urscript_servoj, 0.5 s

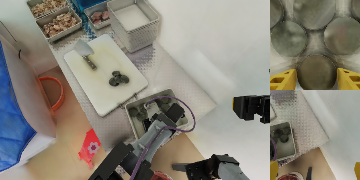R joints -21 58 98 -90 -5 -11, 176 -279 357, 63 -14 -76, -15 -99 5, 93. L joints -55 108 65 -37 -21 -59, 253 -33 18, 38 7 -92, 10 -99 -4, 47. Camera 93 85 750, 43 -10 -90, -22 -97 0
servoj([-0.3607, 1.0153, 1.7061, -1.5650, -0.0925, -0.1919]) # right
rq_move(0) # right
servoj([-0.9640, 1.8829, 1.1374, -0.6537, -0.3647, -1.0297]) # left
rq_move(127) # left

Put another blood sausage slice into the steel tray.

servoj([-0.9355, 1.8856, 1.1376, -0.6103, -0.3646, -1.0314]) # left
rq_move(138) # left
